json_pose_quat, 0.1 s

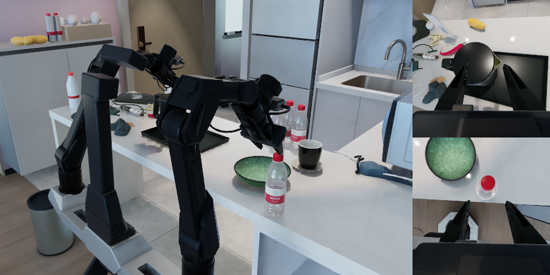R 289 -319 232, 61 3 -79, 3 -100 -1, 59. L 524 345 249, 76 30 -57, 19 -95 -24, 61. Camera -481 -826 644, 66 65 -38, 70 -72 0
{"right": {"position": [0.289, -0.319, 0.232], "rotation": [0.010, -0.946, -0.015, -0.324], "gripper": 0.059}, "left": {"position": [0.524, 0.345, 0.249], "rotation": [0.153, -0.886, -0.030, -0.436], "gripper": 0.061}}

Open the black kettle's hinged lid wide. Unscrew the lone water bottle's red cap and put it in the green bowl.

{"right": {"position": [0.297, -0.320, 0.232], "rotation": [0.006, -0.946, -0.016, -0.323]}, "left": {"position": [0.541, 0.352, 0.235], "rotation": [0.157, -0.891, -0.033, -0.424], "gripper": 0.060}}
